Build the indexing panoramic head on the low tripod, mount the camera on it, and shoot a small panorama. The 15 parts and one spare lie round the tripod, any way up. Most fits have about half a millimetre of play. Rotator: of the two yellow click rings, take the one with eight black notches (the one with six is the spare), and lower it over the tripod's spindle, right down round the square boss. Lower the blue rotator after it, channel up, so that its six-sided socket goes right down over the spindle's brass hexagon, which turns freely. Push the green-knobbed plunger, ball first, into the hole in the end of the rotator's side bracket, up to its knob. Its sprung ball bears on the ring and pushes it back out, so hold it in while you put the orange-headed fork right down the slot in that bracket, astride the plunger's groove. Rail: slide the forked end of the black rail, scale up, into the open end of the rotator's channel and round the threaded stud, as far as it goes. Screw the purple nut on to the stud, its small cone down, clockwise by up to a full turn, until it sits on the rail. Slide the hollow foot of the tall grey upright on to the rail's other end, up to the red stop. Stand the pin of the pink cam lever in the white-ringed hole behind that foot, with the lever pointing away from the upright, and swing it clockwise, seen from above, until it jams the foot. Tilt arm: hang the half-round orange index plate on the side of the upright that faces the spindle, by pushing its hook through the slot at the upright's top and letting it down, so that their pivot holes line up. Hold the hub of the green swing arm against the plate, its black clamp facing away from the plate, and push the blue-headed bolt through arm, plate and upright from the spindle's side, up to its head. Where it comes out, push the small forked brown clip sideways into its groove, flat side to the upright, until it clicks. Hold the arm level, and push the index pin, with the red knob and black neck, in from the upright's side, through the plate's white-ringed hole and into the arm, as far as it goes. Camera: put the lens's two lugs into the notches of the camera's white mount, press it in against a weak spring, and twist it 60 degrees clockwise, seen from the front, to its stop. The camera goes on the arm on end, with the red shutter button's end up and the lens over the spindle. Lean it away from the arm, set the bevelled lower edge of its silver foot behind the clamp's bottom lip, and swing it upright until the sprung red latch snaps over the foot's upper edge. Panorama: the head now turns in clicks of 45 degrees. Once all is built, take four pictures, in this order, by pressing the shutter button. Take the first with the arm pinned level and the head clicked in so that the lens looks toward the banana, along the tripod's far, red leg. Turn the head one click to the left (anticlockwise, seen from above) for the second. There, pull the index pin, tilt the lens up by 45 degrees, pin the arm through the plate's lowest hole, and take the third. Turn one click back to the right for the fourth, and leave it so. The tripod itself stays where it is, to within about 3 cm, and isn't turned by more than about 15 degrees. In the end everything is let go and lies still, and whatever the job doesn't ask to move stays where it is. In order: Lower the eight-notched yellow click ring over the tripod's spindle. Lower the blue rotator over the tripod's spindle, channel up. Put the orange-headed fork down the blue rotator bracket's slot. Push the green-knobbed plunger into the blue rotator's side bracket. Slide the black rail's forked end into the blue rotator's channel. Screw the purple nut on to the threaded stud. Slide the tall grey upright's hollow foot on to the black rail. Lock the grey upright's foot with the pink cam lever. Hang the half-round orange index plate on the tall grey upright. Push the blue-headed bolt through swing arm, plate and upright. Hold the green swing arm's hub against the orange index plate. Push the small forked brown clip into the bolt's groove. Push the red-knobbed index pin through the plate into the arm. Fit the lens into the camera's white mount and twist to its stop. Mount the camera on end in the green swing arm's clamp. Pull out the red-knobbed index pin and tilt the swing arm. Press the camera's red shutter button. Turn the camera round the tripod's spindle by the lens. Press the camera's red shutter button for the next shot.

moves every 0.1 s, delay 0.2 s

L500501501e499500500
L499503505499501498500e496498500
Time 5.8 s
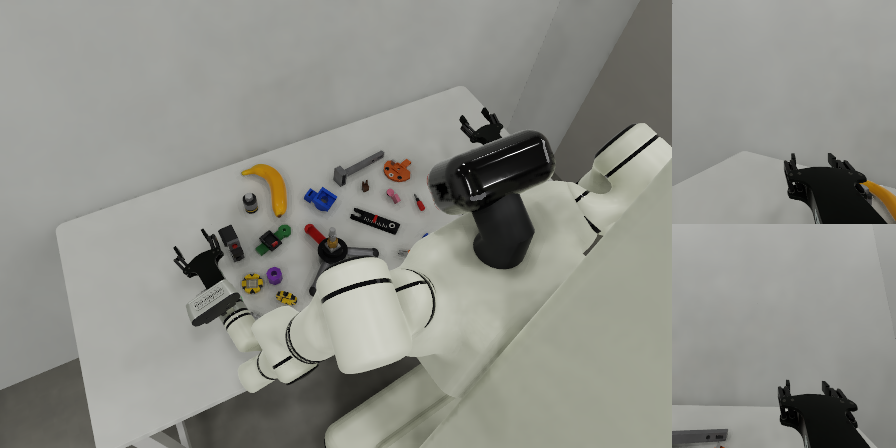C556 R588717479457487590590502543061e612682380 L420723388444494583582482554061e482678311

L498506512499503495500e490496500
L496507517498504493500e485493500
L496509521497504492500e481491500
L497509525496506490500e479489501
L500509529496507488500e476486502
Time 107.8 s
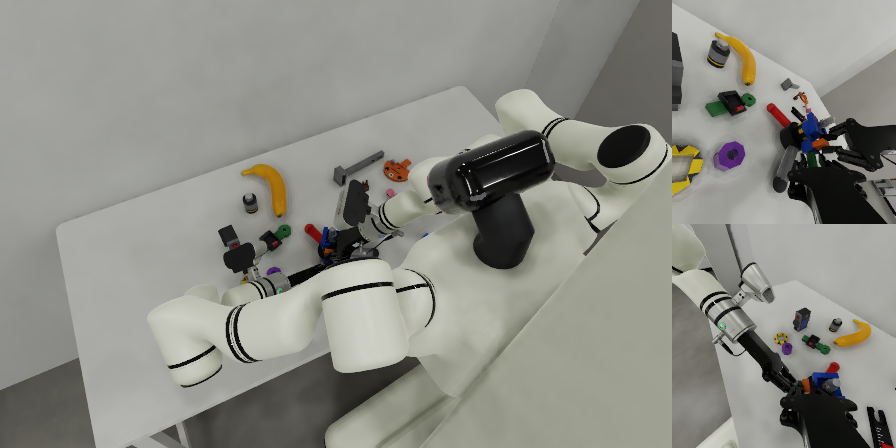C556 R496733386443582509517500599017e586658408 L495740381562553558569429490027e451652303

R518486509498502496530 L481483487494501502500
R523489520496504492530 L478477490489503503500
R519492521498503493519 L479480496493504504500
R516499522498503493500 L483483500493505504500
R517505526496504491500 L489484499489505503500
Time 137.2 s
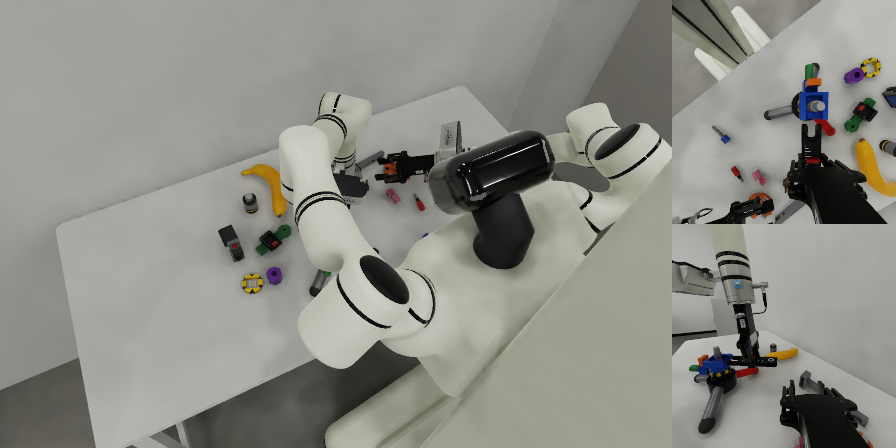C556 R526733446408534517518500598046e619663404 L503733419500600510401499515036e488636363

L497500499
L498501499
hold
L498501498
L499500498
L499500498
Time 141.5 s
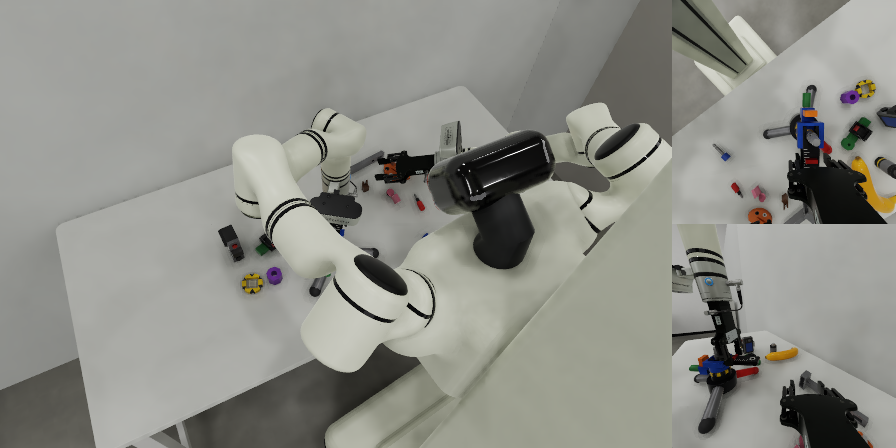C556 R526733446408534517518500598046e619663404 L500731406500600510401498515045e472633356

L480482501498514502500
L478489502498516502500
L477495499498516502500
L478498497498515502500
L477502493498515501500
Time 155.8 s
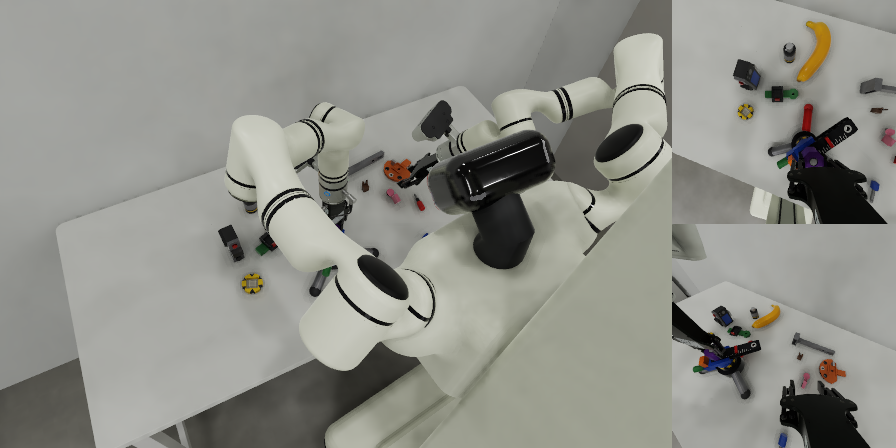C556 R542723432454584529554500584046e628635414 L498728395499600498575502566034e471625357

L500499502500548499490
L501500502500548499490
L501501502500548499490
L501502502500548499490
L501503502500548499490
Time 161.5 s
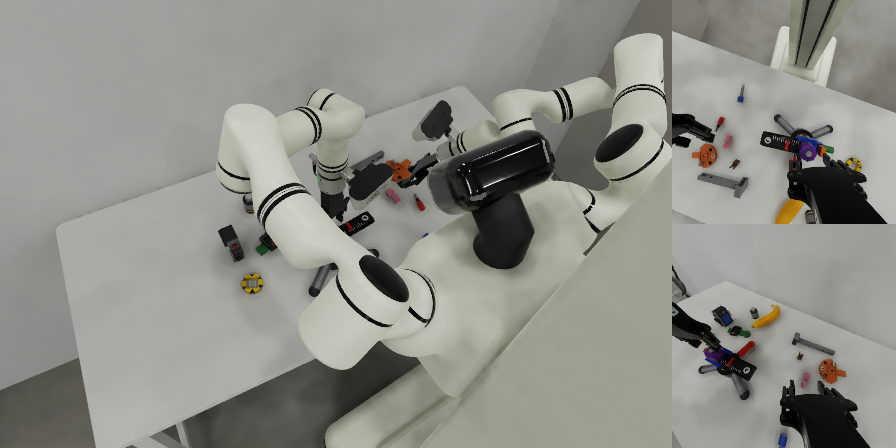C556 R542723432454584529554500584046e628635414 L498720395499600498440498420043e470619356

L499499502501450501500
L499499501501450501500
L501499501501450501500
L501499501500451500500
L501499501501451500500
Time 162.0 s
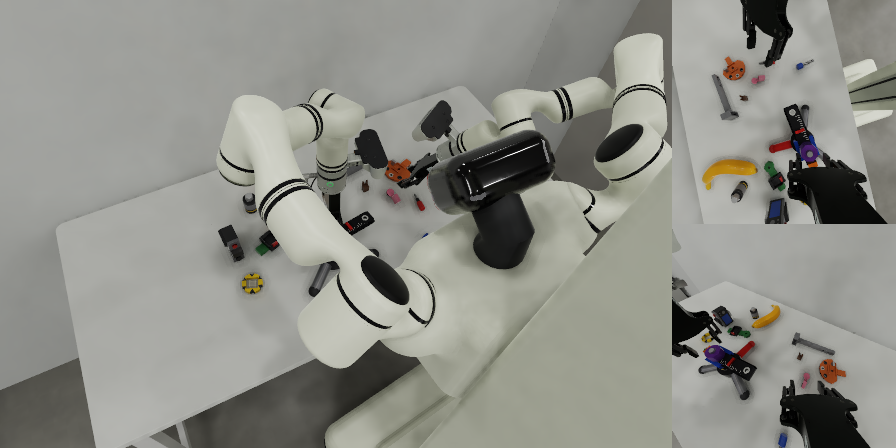C556 R542723432454584529554500584046e628635414 L498720395499600499534499406043e471616357

L500499501501449501500
L501498501500450501500
L501499502500451500500e499504499
L501500502501450500500e497505498
L500501498500450501500
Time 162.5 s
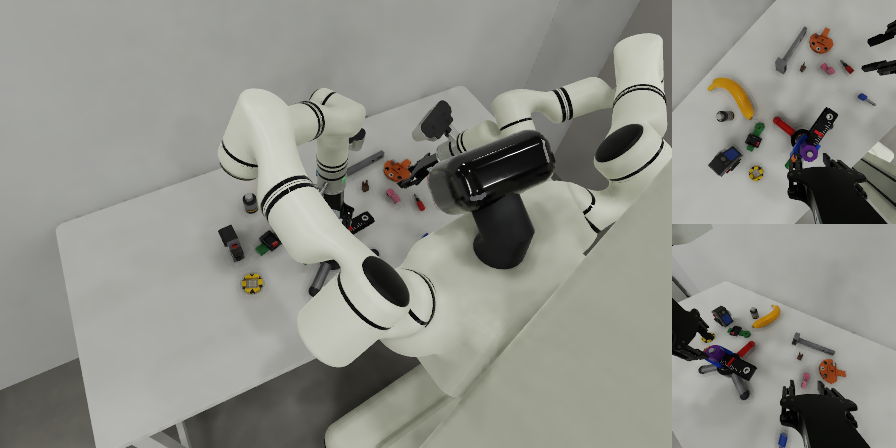C556 R542723432454584529554500584046e628635414 L498720396499600499597500477043e472614358

L500500499500451501500
L501499501501450500500
L501499501501450500500
L501499501500450501500e498503499
L501499501500450501500e498505499
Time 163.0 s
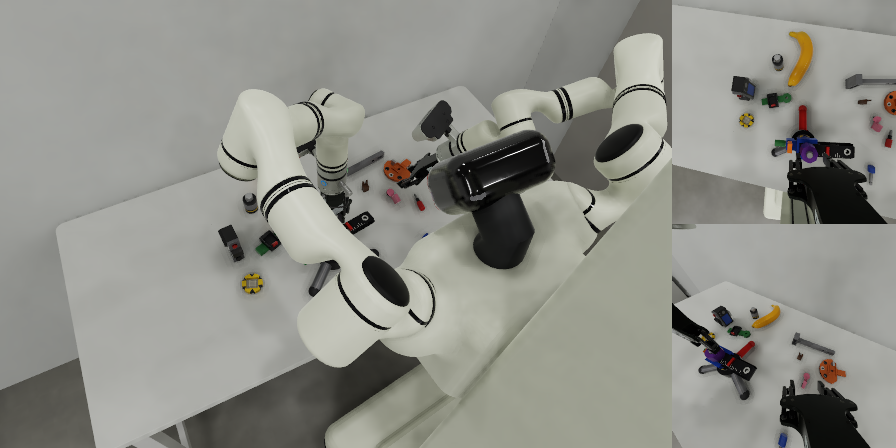C556 R542723432454584529554500584046e628635414 L498720395499600499573502569043e472615358

L500501499500450500500
L500501499500473500500
L500500500500496500500
hold
hold
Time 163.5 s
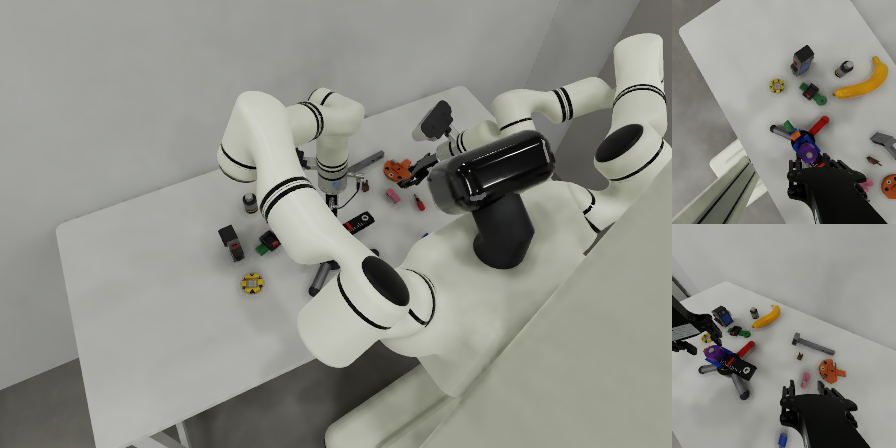C556 R542723432454584529554500584046e628635414 L498720395499600498508502600043e471615357

R499500501502497498500 L497500499502503500500
R498500501503494497500 L493500498503507500500
R497499503506490496500 L483501495505511500500
R496498504508487494500 L478501494506514500500e473503478
R495497505509485494485 L474501492507516501500e471504475
R494496506509485494485 L474502491507516502500
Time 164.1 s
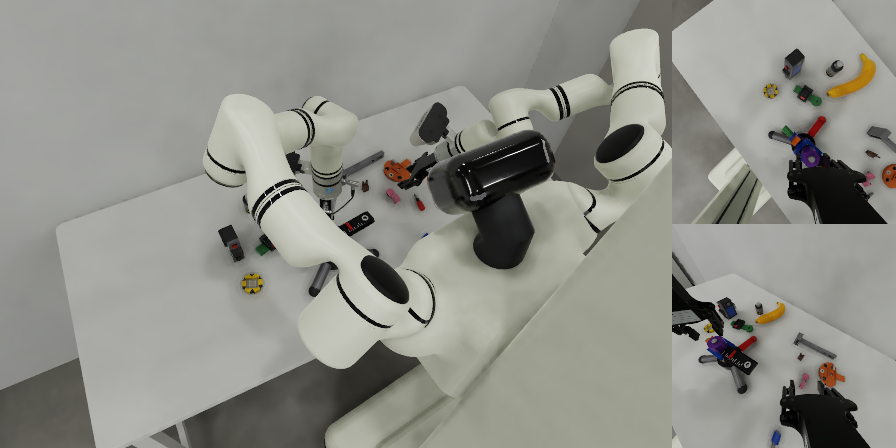C556 R541723432455584529544492590046e626633415 L494720394500600504522496598043e467614353

R495497506509485493491 L474501491507516502500
R494496505509484493500 L474501492507516502500
R494496505509484493500 L473501491507516503500e478504469
R494496506509485494500 L474501491507516504500e479505467
R493497505509484494500e492497502 L474502490507515504500
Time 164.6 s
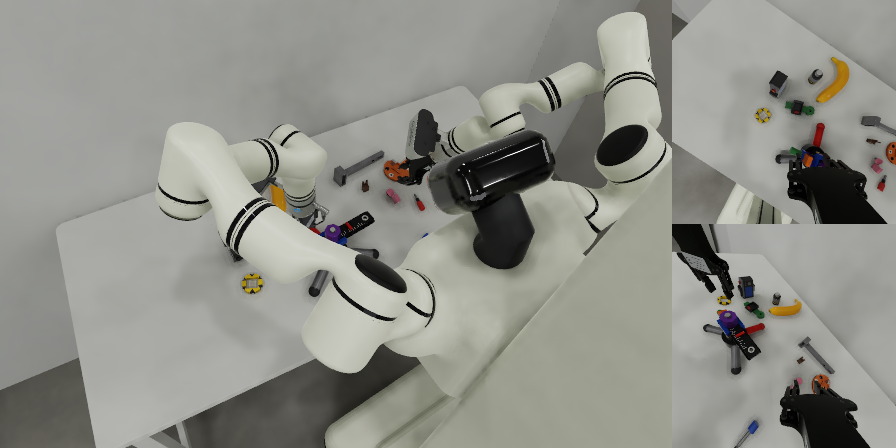C556 R539722434457585530514473595032e620627418 L482721390500599517553486584043e454614340

R494497505509484493500e493499502 L474502491507515504500
R496498504508485493500 L473501491507516505500
R495498504508485493500 L474501490507516505500
R494497504508485493500 L474501490507515506500e489503465
R493496504508484493500e494499501 L473502490507514506500e491505465
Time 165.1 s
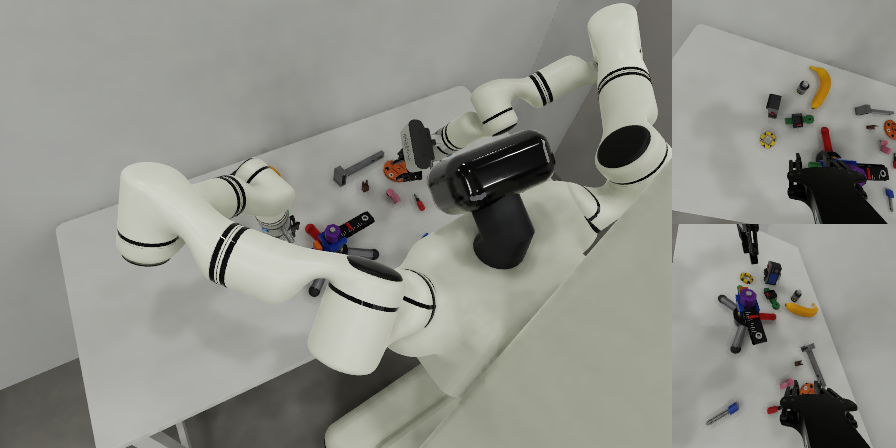C556 R537721436460586531481458589032e615624419 L470722386500595530578481560043e446614325

R493497504508484493500e496503501 L474503489507514506500
R497501504507486493500 L474502488507514507500
R497500504507485493500 L475501489507515508500
R494497504507484493500 L475501490507515508500
R494496504507484493500e496501501 L473501490507514508500
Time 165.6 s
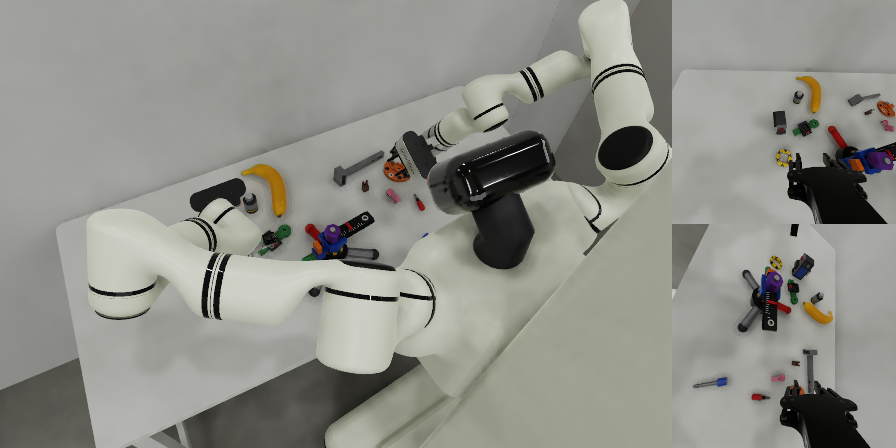C556 R535720438462587532450451572032e611622420 L458722382499590543594486531043e443614309

R493496505508484493500e498506500 L473501490507513509500e500502476
R499502503506486493500 L477501492505511508500e500504480
R498501503506485492500 L481503491504508506500
R494497504507484493500 L489501496503503502500
R492496504508484493500e496504500 L496501497
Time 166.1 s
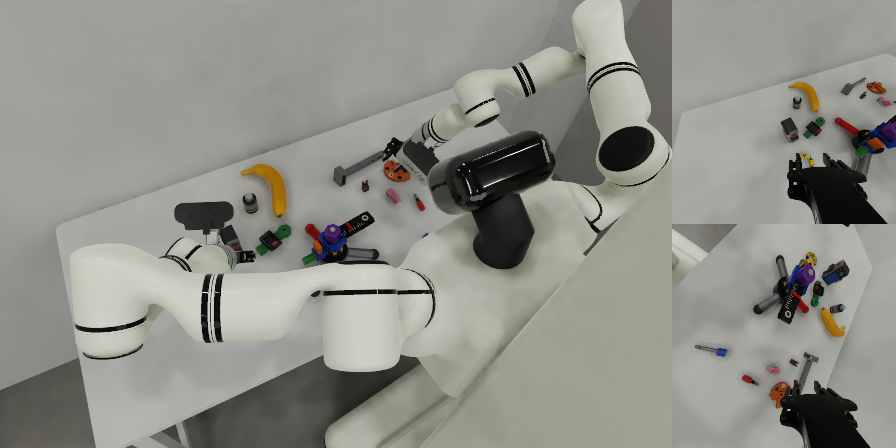C556 R533720440464588533425452546032e607621420 L447723378499584554600498504043e443614300

R494497504507484493500e498508500 L498498502
R499502503505485492500 L498498502
R498500504506485492500 L498499501
R493496503507484494500
R493497503507484493500e496505500
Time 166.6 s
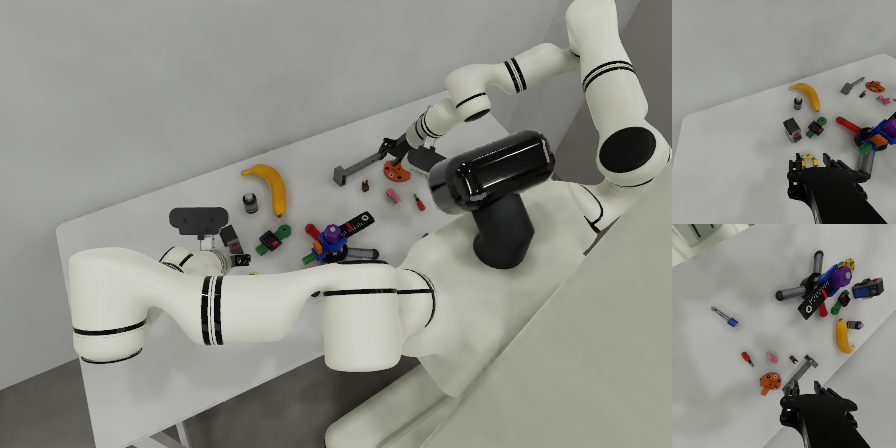C556 R531719442467588533409461514032e604620421 L445723377499583555600499502043e443613298

R494499505507484493500e497508500 Le500504495
R494508504506485493500 Le500505494
R490511505507485494500 L501503497
R478515506508484496500e488523499
R474522508509483497500e487532498
